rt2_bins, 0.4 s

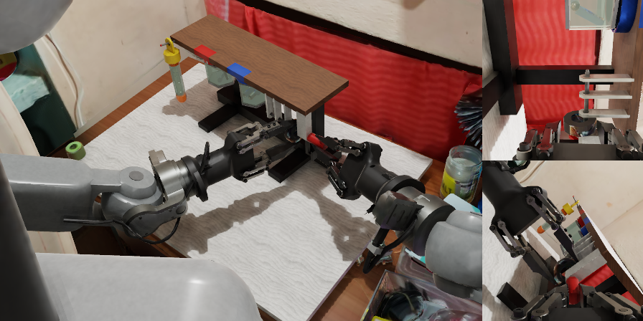R 491 -184 159, 79 59 -16, 46 -40 79, 15. L 522 -141 150, 54 -84 0, 0 0 100, 45. Camera -123 -199 736, 69 16 -70, 12 -99 -12

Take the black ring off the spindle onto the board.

0 128 128 128 128 128 128 255 127 127 128 128 128 128 179
